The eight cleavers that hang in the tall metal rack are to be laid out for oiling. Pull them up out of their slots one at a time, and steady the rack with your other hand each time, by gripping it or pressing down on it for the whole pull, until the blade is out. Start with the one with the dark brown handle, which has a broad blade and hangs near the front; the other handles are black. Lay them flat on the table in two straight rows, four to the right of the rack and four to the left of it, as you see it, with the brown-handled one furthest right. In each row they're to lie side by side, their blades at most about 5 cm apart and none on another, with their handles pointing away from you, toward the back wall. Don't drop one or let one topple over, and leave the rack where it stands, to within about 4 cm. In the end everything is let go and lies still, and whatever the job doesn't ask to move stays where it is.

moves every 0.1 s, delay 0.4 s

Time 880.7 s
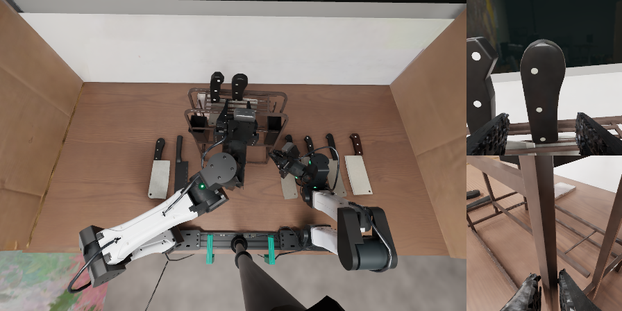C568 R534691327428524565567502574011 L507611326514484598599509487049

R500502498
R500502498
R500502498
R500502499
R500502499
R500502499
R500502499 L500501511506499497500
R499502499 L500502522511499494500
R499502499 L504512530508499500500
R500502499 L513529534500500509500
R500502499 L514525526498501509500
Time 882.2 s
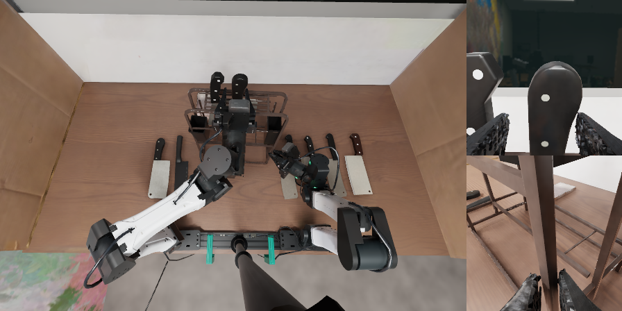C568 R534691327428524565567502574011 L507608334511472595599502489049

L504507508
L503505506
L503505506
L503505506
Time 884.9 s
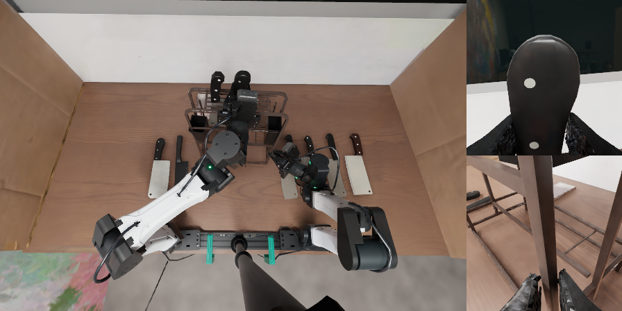C568 R534691327428524565567502574011 L509611340515482597599511487035

L495416494504498492490
L496419495504498494490
L497423496504498494490
L496445495504499494490
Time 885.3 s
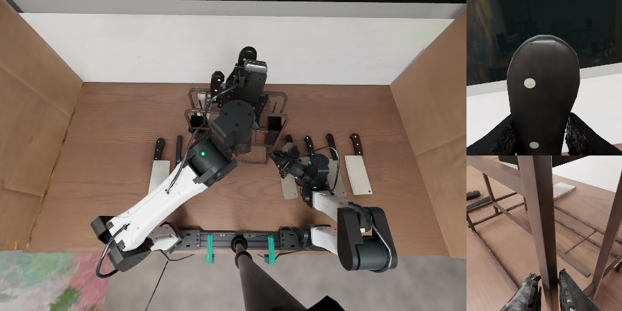C568 R534691326428524565567502574011 L511595341515494599598514486035

L495469495505499494490
L495486495503499496490
L495490496502499497490
L496492496501499498490
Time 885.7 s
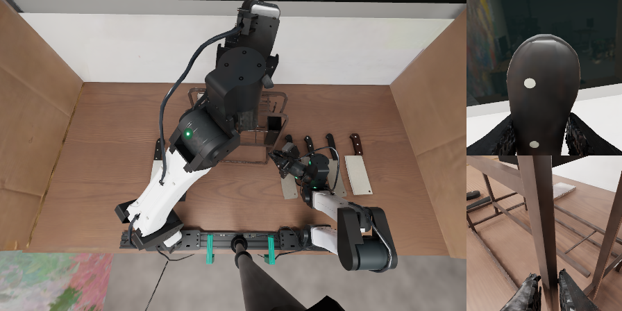C568 R534691326428524565567502574011 L511571341515494599598513486035

L497494496
L498495497
L498495498
L498496499
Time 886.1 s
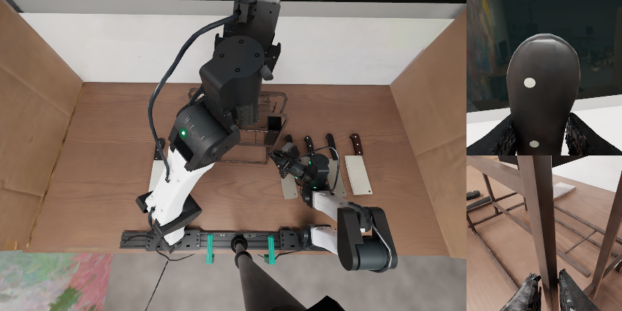C568 R534691326428524565567502574011 L511567340515491599599510486035

L499497499
L500498500
L500498500
L501498500
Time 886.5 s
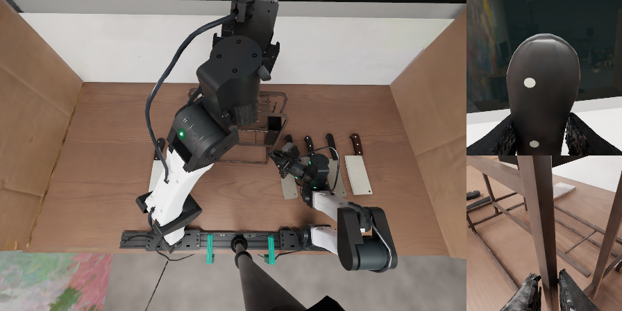C568 R534691326428524565567502574011 L510566340514490599599510487035

hold
hold
hold
hold
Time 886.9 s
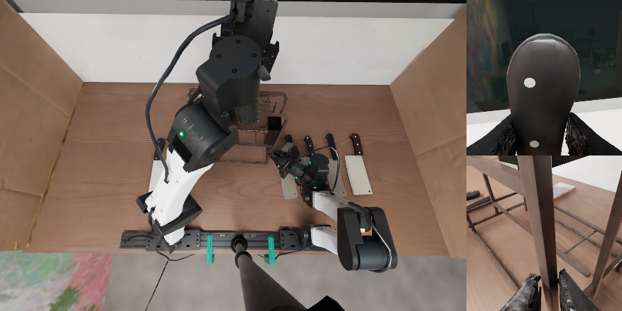C568 R534691326428524565567502574011 L510566340513490599599510488035

L486500501500500500490
L471500502
L460500502
L448496497
L445487491502503496490
L450488491503504496490
L456493494502505497490
